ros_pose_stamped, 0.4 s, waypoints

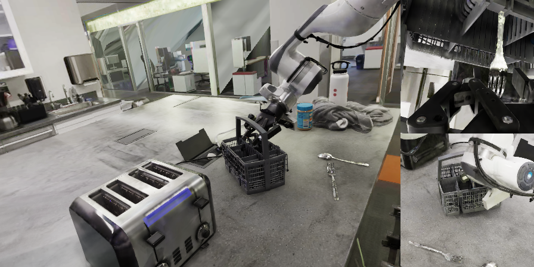R 634 -149 147, 30 79 -53, -95 27 -13, 44. Camera 229 567 504, 62 -70 -36, -78 -62 -13
pose: {position: {x: 0.6338, y: -0.1490, z: 0.1470}, orientation: {x: -0.551, y: 0.680, z: 0.243, w: 0.417}}
gripper: {position: 0.0441}

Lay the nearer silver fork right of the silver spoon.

gripper: {position: 0.0004}
